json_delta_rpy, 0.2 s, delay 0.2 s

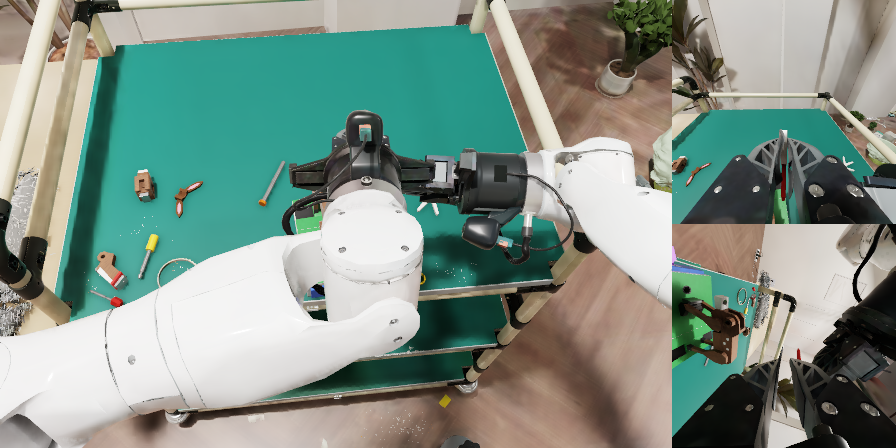R 549 -85 216, 19 98 -7, -29 12 95, 16. L 579 -58 267, 91 -9 -40, -8 -100 4, 6. Camera 179 6 746, 51 -5 -86, -9 -100 1

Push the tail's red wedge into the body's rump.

{"right": {"position": {"x": -0.3, "y": -2.7, "z": 0.0}, "rotation": {"roll": 0.4, "pitch": 4.4, "yaw": -3.4}, "grip": 0.18}, "left": {"position": {"x": 27.8, "y": 9.5, "z": -4.8}, "rotation": {"roll": 0.8, "pitch": 3.8, "yaw": 1.4}, "grip": 0.00}}
